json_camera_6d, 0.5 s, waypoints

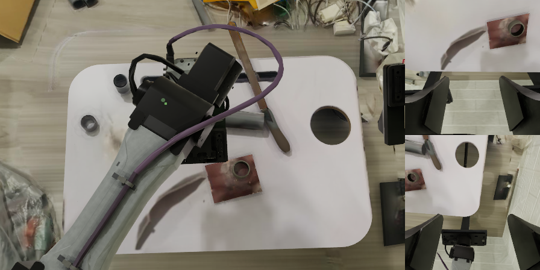R 296 -24 657, -6 -22 97, 99 -12 4, 87. L -26 33 762, -2 7 100, 100 -5 3, 69. Camera 930, 0 -26 -97
{"right": {"position": [0.296, -0.024, 0.657], "rotation": [-0.109, -0.967, -0.229, 0.992, -0.120, 0.037], "gripper": 0.087}, "left": {"position": [-0.026, 0.033, 0.762], "rotation": [-0.049, -0.996, 0.068, 0.999, -0.047, 0.027], "gripper": 0.069}}

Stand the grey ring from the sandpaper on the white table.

{"right": {"position": [0.296, -0.024, 0.657], "rotation": [-0.109, -0.967, -0.229, 0.992, -0.120, 0.037], "gripper": 0.087}, "left": {"position": [0.072, 0.050, 0.879], "rotation": [-0.048, -0.967, 0.249, 0.999, -0.043, 0.022], "gripper": 0.064}}
